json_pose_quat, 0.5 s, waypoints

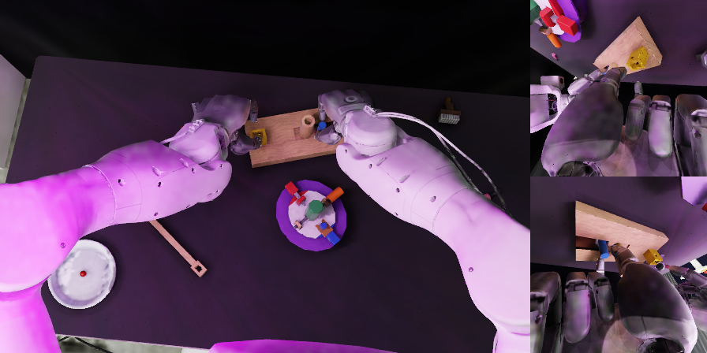R 599 -29 54, 2 18 -98, -99 11 0, 24, tips -46 -78 198, -42 -110 198, -24 -78 97, -4 -79 90, 16 -86 80. L 557 107 100, 10 -33 -94, 96 30 0, 32, tips -45 80 195, -43 120 195, -24 82 99, -5 83 92, 16 87 82. Camera 238 50 953, 26 3 -97, 11 -99 0
{"right": {"position": [0.599, -0.029, 0.054], "rotation": [0.067, -0.666, 0.740, 0.059], "gripper": 0.024, "thumb": [-0.046, -0.078, 0.198], "index": [-0.042, -0.110, 0.198], "middle": [-0.024, -0.078, 0.097], "ring": [-0.004, -0.079, 0.090], "little": [0.016, -0.086, 0.080]}, "left": {"position": [0.557, 0.107, 0.100], "rotation": [0.142, 0.585, 0.792, -0.103], "gripper": 0.032, "thumb": [-0.045, 0.080, 0.195], "index": [-0.043, 0.120, 0.195], "middle": [-0.024, 0.082, 0.099], "ring": [-0.005, 0.083, 0.092], "little": [0.016, 0.087, 0.082]}}

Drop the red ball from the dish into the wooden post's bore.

{"right": {"position": [0.599, -0.031, 0.090], "rotation": [0.068, -0.665, 0.742, 0.059], "gripper": 0.027, "thumb": [-0.046, -0.079, 0.198], "index": [-0.042, -0.109, 0.197]}, "left": {"gripper": 0.034, "index": [-0.043, 0.119, 0.195]}}
